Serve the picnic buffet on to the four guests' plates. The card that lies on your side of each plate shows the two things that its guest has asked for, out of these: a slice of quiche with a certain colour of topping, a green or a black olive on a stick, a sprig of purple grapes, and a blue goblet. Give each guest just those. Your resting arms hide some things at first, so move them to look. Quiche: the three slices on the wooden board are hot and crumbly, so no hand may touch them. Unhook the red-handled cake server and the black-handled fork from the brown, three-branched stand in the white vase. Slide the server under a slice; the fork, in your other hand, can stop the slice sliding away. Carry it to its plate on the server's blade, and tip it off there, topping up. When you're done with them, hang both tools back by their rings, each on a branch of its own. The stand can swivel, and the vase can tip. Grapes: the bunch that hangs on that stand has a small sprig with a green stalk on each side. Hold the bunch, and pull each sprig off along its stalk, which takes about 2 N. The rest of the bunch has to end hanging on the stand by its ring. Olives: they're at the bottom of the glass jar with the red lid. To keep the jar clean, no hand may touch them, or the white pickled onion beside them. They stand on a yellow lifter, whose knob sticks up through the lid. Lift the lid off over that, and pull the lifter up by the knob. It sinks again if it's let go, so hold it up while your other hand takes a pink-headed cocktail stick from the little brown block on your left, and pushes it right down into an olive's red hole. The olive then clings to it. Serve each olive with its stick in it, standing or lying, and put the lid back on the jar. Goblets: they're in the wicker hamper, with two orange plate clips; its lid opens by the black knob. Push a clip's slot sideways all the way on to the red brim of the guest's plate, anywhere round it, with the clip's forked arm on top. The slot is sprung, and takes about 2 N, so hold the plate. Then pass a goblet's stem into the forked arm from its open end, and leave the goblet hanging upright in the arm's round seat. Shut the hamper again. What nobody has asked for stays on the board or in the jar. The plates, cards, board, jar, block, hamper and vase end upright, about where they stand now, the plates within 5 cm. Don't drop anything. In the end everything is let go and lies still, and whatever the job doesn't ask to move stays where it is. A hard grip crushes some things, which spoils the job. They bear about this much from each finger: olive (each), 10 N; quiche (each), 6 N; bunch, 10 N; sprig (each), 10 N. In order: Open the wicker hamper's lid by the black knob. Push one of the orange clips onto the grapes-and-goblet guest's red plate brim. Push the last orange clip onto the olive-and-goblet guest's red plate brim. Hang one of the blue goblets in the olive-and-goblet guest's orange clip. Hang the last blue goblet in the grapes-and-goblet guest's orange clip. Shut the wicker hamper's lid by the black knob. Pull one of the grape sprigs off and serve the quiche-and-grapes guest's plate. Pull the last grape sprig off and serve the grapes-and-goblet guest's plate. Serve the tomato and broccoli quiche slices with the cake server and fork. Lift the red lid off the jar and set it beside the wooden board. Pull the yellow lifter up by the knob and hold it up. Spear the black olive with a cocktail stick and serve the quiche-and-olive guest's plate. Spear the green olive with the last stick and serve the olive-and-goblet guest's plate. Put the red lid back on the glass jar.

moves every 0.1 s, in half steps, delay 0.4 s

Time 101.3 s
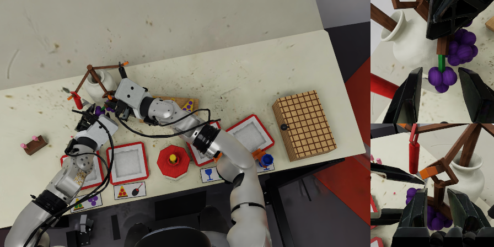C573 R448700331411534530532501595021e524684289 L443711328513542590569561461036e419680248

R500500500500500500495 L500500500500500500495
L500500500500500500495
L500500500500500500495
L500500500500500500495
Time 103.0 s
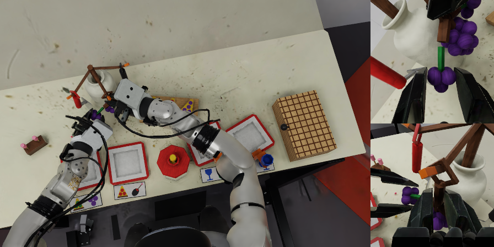C573 R447700330411534530532501595011e524684289 L440712325515540590570560462027e418680244

L492502498
L494502499
L494502499
L497500497
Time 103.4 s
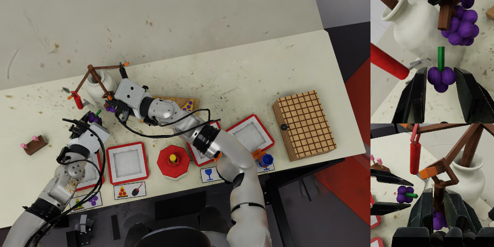C573 R447700331411534530532501595011e524684289 L438713324515540591570560462027e418679243

hold
hold
hold
hold
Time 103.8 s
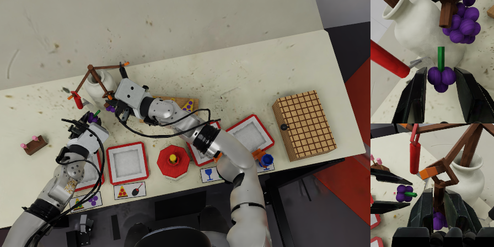C573 R448700331411534530532501595011e524684289 L438713324515540591570560462027e418679243

hold
hold
hold
hold
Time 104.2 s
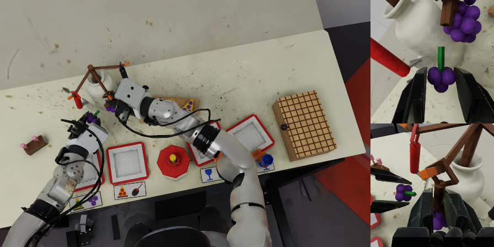C573 R448700331411534530532501595011e524684289 L438713324514540591570561462027e417679243

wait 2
R498500500500500500531 L491498477500498498500
R498500500500500500531 L481496455501496496500
R498500500500500500520 L480494451501484486500
L490492463503476476500
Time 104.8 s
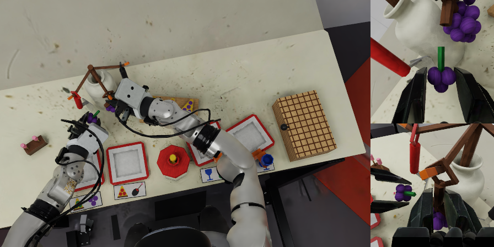C573 R448700331411534530532501595011e524684289 L438713324514540591570561462027e417679242

R510496494 L492498472502468472500
R521490490 L488502473500466473500
R540486486507498495500 L487504475500464473500
R549482484510494492500 L484506472498464473500
